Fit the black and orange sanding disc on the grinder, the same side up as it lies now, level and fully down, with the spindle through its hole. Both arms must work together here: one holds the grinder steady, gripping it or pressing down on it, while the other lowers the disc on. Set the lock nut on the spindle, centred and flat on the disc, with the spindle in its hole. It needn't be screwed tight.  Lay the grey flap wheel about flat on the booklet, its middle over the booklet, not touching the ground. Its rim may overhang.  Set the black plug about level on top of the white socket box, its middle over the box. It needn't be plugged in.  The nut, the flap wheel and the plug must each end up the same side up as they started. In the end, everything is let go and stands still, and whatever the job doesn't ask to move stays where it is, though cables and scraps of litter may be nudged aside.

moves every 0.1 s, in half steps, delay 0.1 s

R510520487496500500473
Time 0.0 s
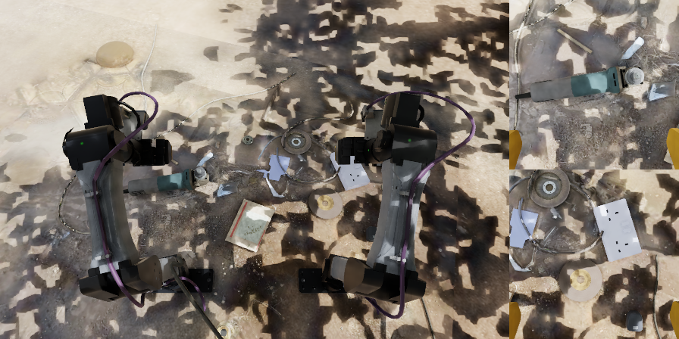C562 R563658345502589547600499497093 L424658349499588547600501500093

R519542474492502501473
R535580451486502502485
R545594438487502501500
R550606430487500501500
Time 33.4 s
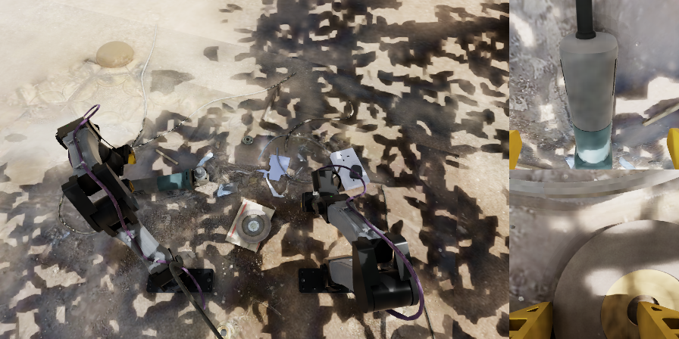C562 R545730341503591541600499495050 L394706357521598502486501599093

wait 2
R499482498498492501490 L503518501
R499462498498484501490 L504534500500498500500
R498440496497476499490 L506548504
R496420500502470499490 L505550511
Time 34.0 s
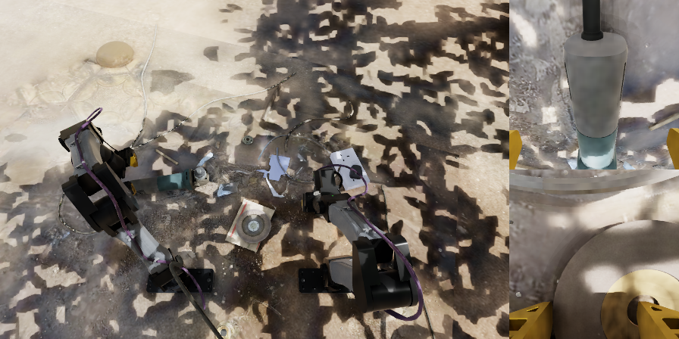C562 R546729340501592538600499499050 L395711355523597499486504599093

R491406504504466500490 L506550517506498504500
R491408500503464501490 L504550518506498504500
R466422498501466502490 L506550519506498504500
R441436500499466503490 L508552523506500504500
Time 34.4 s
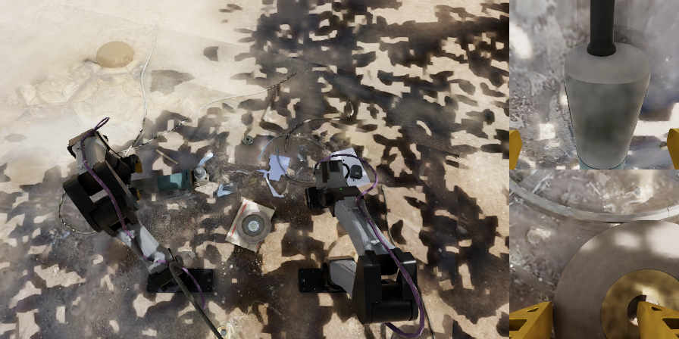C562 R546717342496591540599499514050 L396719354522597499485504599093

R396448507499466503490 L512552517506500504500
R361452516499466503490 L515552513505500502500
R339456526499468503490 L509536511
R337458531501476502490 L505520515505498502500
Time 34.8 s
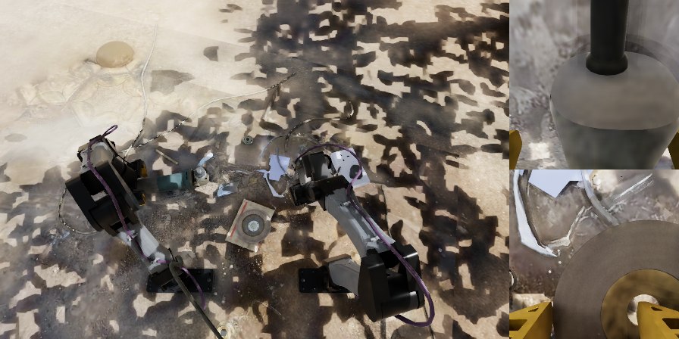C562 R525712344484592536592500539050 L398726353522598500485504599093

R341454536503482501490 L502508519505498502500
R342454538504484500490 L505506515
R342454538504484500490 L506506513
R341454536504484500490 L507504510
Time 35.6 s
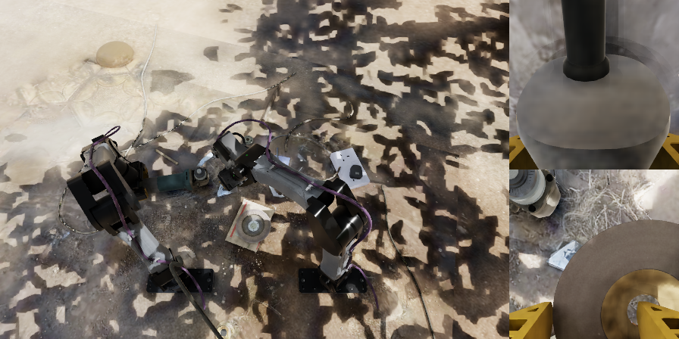C562 R470704356472591530575501566050 L398727356520598503485500599062

R433478506500484496490 L504504498497500499493
R462486497500482496490 L504504498497500499492
R487490490499486494490 L504504498
R491488491498490496490 L504504498
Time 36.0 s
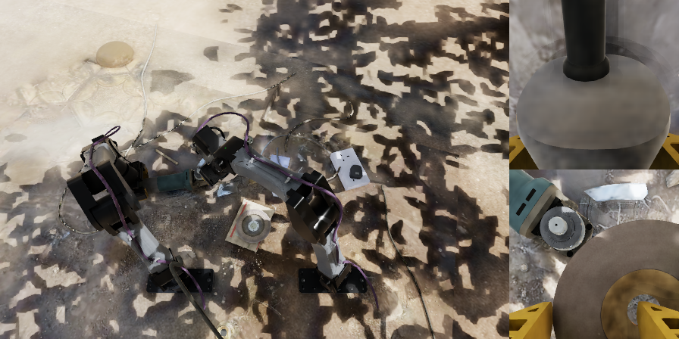C562 R462704358471592528570500571050 L398727356520598503485500599062

R490484491 L504504498
R491484491 L504504498
R490484491 L502504499
R490484493 L504504498
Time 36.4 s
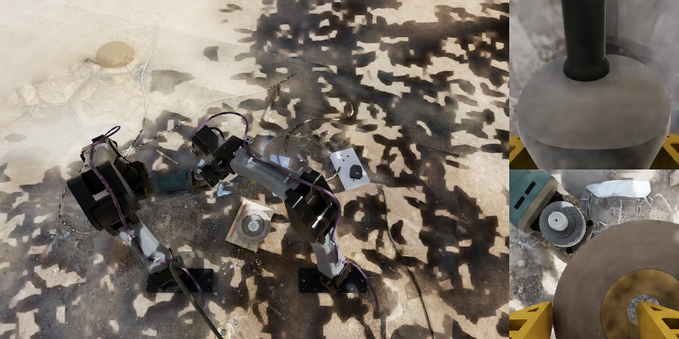C562 R462704358472592528569499572050 L398727356520598503485500599062

R490484493 L504504498
R492492493 L504504498
R497498493 L504504498
R498500496 L504504498
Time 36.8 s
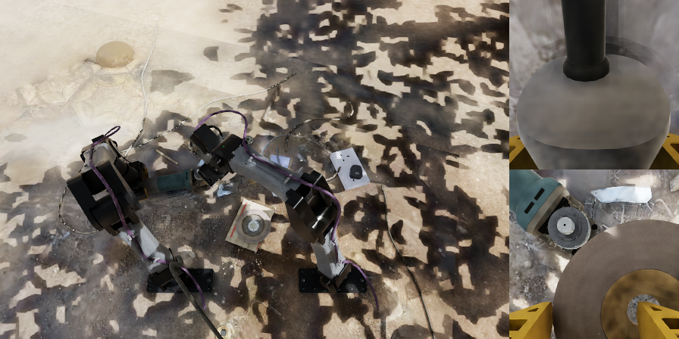C562 R461702358471592527568500573050 L398727356520598503485500599062

L504504498
L502504499
L504504498
L504504498
R481500502 L504504498
R464500503 L504504498
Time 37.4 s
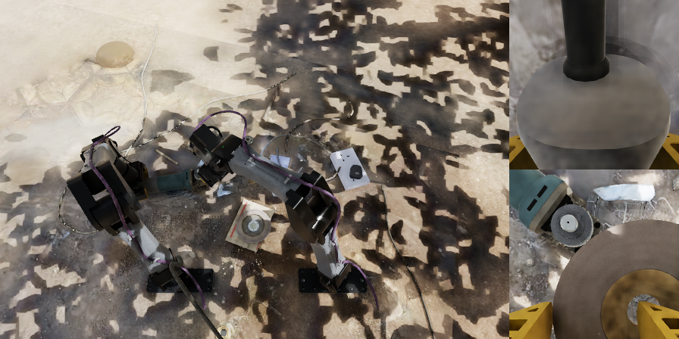C562 R460702358471592527568500573050 L398727356520598503485500599062

R439504501 L504504498
R429508499 L504504498
R429508499499506498490 L504504498
R436508500498508496490 L504504498
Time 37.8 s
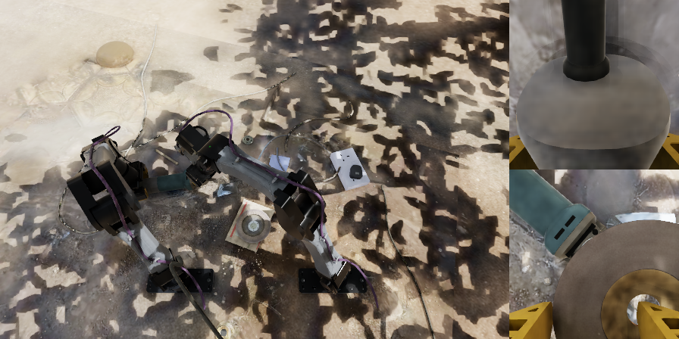C562 R447702358468591526565501576050 L398727356520598503485500599062

R455508503498510496490 L504504498
R471508504499512494490 L504504498
R495510504499512494490 L504504498
R507508506501512493490 L504504498
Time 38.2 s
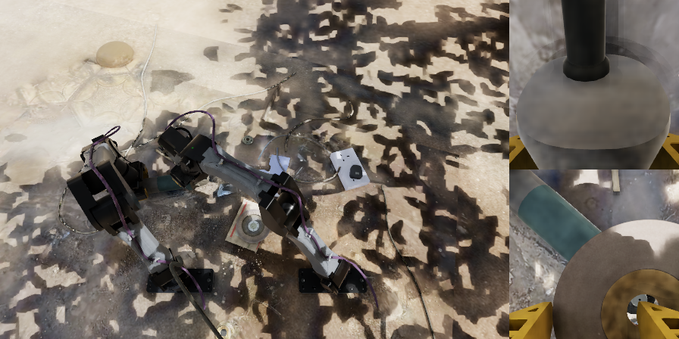C562 R438702357467591525564502577050 L398727356520598503485500599062

R514508507501510493490 L504504498
R512506508502510495490 L504504498
R510518509502510495490 L504504498
R509534509503510497490 L504504498
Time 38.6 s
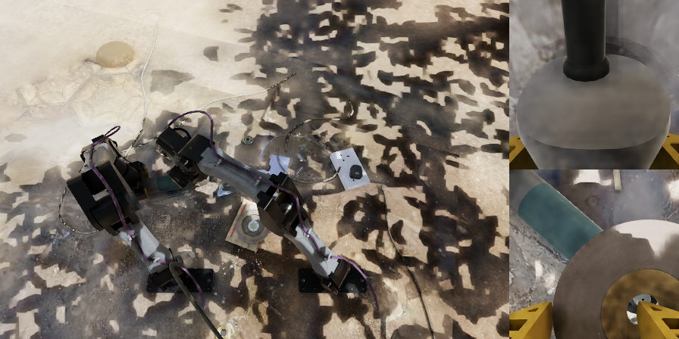C562 R439702357468592525565502576050 L398727356520598503485500599062

R509540509503508497490 L502504499
R506546508503506497490 L504504498
R499522512507506501490 L504504498
R496508515508506503490 L504504498
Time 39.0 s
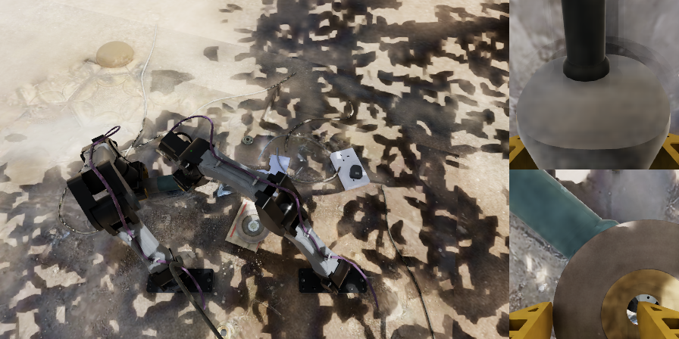C562 R441708356472593523566501575050 L398727356520598503485500599062

R495504513508506503490 L504504498
R499504512506506504490 L502504499
R499504512506506504490 L504504498
R498504510505506502490 L504504498
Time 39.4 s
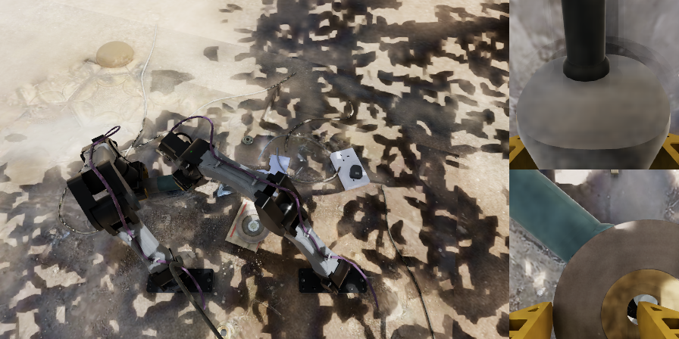C562 R440709357472593524566501575050 L398727356520598503485500599062

R499496507505504502490 L504504498
R501494508 L504504498
R501494506 L502504499
R503494507 L504504498
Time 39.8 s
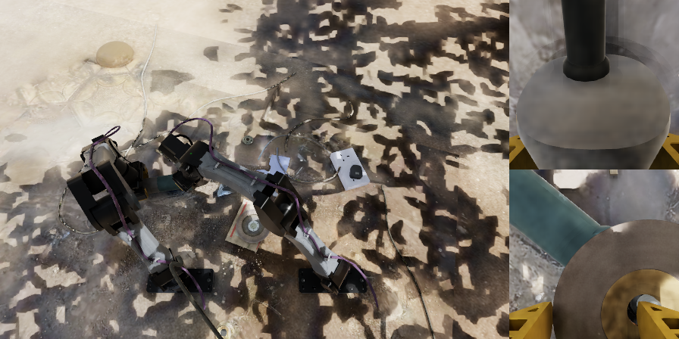C562 R440710357471592526567500574050 L398727356520598503485500599062

R503492507 L504504498
R502494505 L504504498
R502492504 L504504498
R502494504 L502504499
R501494502 L504504498
R501494502 L504504498
R501494502 L504504498
R501494502 L502504499
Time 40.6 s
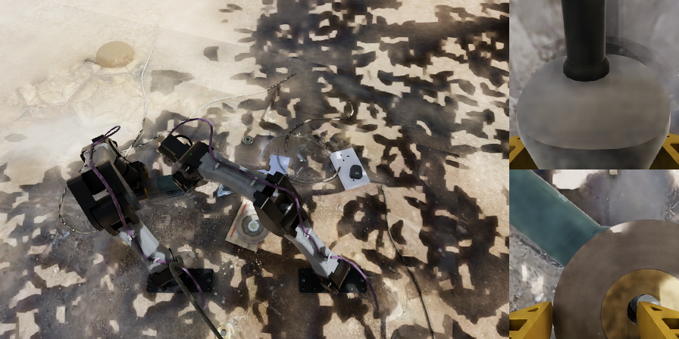C562 R440710357471592527567500574050 L398727356520598503485500599062

R501494502 L504504498
R501494502 L504504498
R501494502 L504504498
R501494502 L502504499
R501494502 L504504498
R500496500 L504504498
L504504498
L502504499
R503498501 L504504498
R503500503 L504504498
R503500503 L504504498
R503502503 L504504498
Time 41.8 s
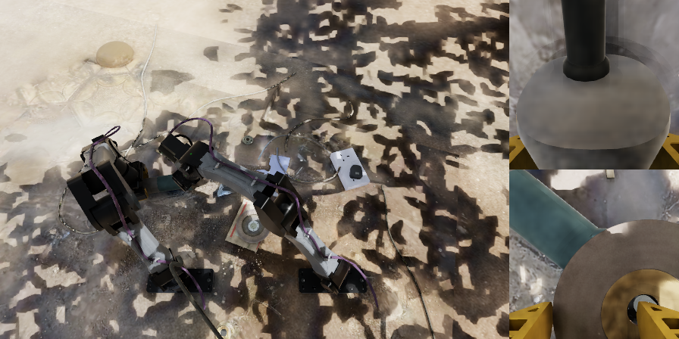C562 R440709358471592528568499574050 L398727356520598503485500599062

R504502500 L503504497
R501502497 L504504498
R499502494 L504504498
R499502492 L504504498
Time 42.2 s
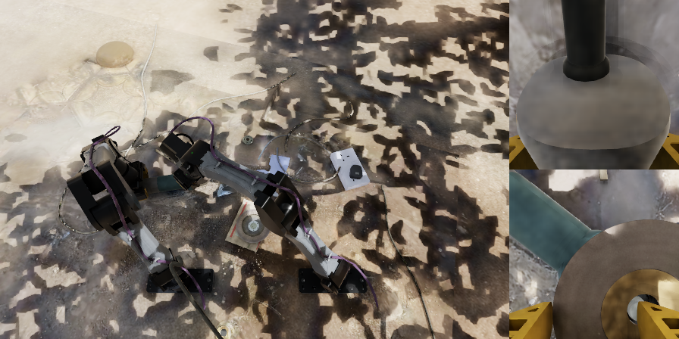C562 R441709359472592529568498573050 L398727356520598503485500599062

R499502492 L504504498
R499502492 L503504497
R497502493 L504504498
R498502495 L504504498
R498502495 L504504498
R498502495 L504504498
R498502495 L504504498
R498502496 L504504498
R498502496 L504504498
L504504498
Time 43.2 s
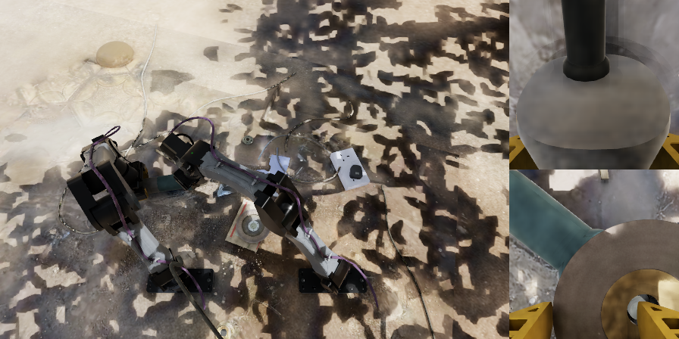C562 R441709358472592528568499573050 L398727356520598503485500599062

L504504498
L504504498
R501502497498500501514 L504504498
R502502499498500501505 L502504499
L502504499
L502504499
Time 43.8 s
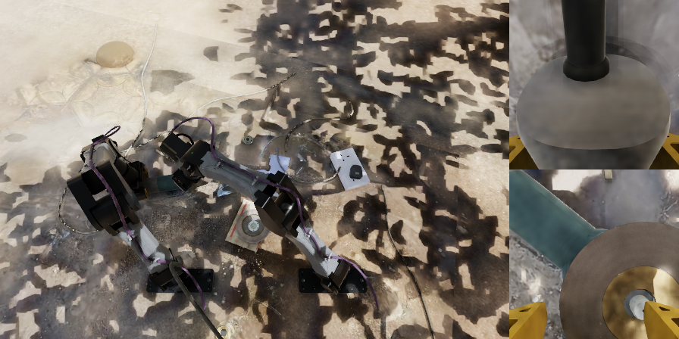C562 R440709358471592527567500574055 L398727356520598503485500599062

L504504498
L504504498
L502504499
R509480509 L504504498
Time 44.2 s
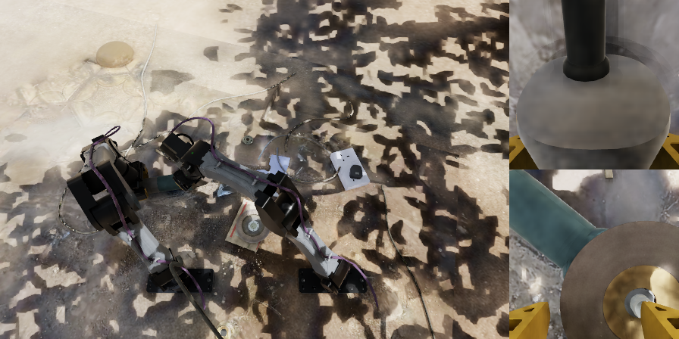C562 R440709358471592527567500574055 L398727356520598503485500599062

R514460518502504499500 L504504498
R539436544503512501500 L504504498
R561418567505520502500 L504504498
R593440594505530502500 L504504498
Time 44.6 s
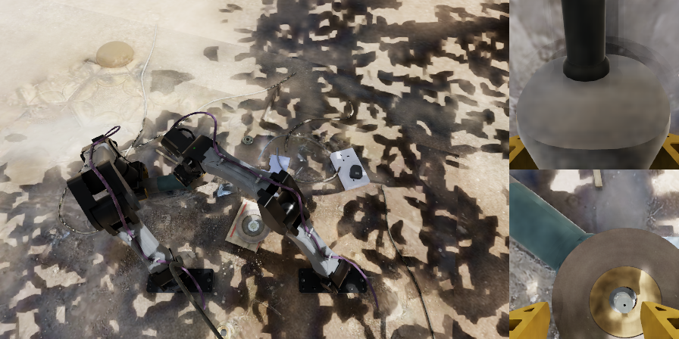C562 R444703363470591530571500571055 L398727356520598503485500599062

R615462611505540502500 L503504497
R617484610505542502500 L504504498
R611502606507542501500 L504504498
R589524592507534501500 L504504498
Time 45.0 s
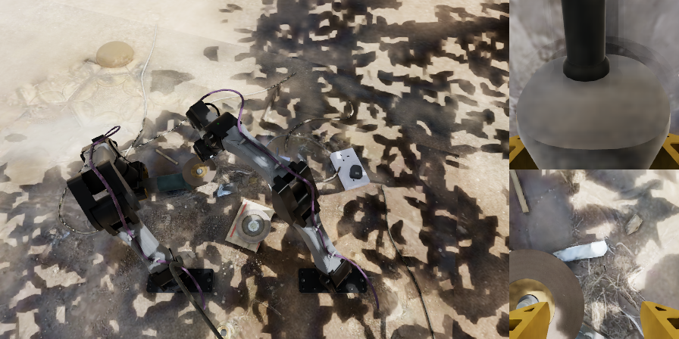C562 R463699381476590536583501555055 L398727356520598503485500599062

R571532586508526503500 L504504498
R557540578510516502500 L504504498
R548550577510510502500 L502504499
R544566574508506503500 L504504498
